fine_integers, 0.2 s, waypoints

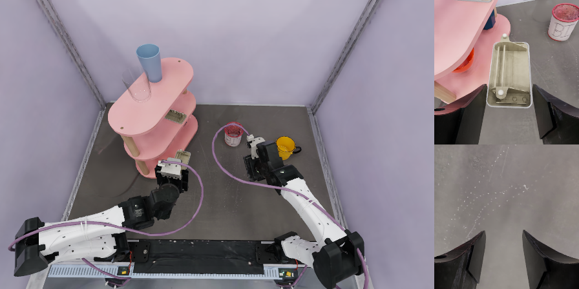R 283 -199 143, 58 21 -79, 35 -94 1, 45. L 246 93 226, 97 -14 -21, -16 -99 -6, 54. Camera -108 -36 973, 53 -1 -85, 1 -100 2
28327,-19904,14264,-28247,-5206,-9805,4548,24569,9276,22577,23868,-2463,19423,5445

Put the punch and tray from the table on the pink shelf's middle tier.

28287,-19930,14266,-28255,-5236,-9794,4556,24868,9259,24084,23453,-1793,19683,4022
